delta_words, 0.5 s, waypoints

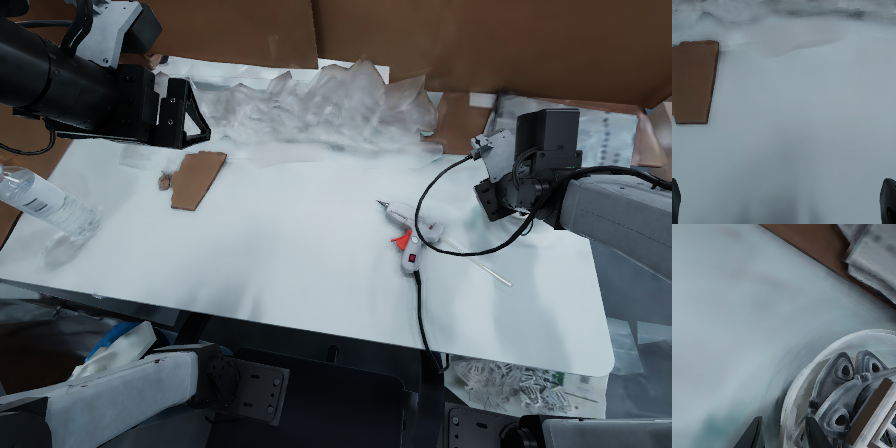R 257 501 307, 14 83 54, 91 -33 26, 20. L -229 254 265, 10 89 45, 98 -1 -20, 98. Camera 556, -8 89 45, 100 9 0

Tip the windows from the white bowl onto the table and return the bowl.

R down 15 away 3 cw 1 tipleft 1 close 1 L right 0
